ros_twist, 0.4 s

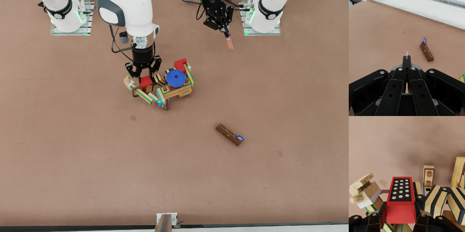R 437 -84 199, 29 -2 -96, -34 93 -13, 45. L 316 234 323, 75 47 -47, 54 -84 1, 1. Camera 885 16 1050, -32 2 -95, 1 100 2

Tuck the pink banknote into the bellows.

right_twist: {linear: {x: 0.000, y: 0.000, z: 0.000}, angular: {x: 0.00, y: 0.00, z: 0.00}}
right_gripper: {position: 0.004}
left_twist: {linear: {x: -0.085, y: -0.111, z: -0.004}, angular: {x: 0.29, y: -0.34, z: -0.14}}
left_gripper: {position: 0.000}
